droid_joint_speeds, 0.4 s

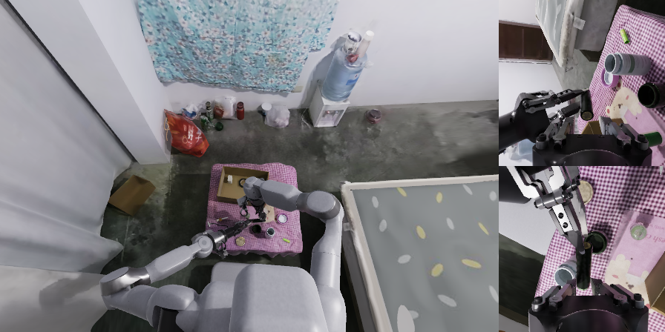R joints 27 81 -93 73 24 -34 -73, 415 -55 164, -24 -23 -94, 88 36 -32, 21. L joints 50 -36 30 -109 51 0 0, 392 13 189, 55 -73 -41, -27 31 -91, 35. Camera 78 26 1446, 46 1 -89, 7 -100 2

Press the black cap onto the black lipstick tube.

[0.05, 0.00, -0.18, 0.00, 0.01, 0.18, 0.22, 1.00, 0.15, 0.42, -0.07, -0.22, -0.11, -0.03, -0.21, 0.59]
